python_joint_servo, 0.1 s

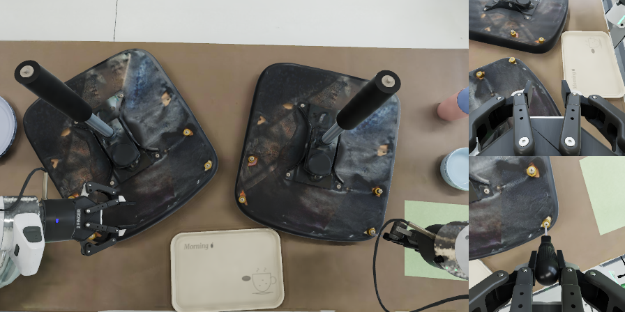R joints 43 -36 -30 -139 -18 105 51, 375 -355 217, -3 -1 -100, -46 -89 3, 26. L joints -31 -26 21 -143 -44 120 101, 421 224 231, 5 -73 -68, -100 -7 0, 45. Camera 450 15 874, 15 -1 -99, 1 -100 1
right.servo_j([0.756, -0.629, -0.531, -2.433, -0.313, 1.825, 0.898])
right.gripper.move(0.026)
left.servo_j([-0.536, -0.453, 0.373, -2.493, -0.766, 2.090, 1.768])
left.gripper.move(0.045)

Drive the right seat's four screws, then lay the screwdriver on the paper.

right.servo_j([0.752, -0.662, -0.535, -2.437, -0.323, 1.829, 0.877])
right.gripper.move(0.000)
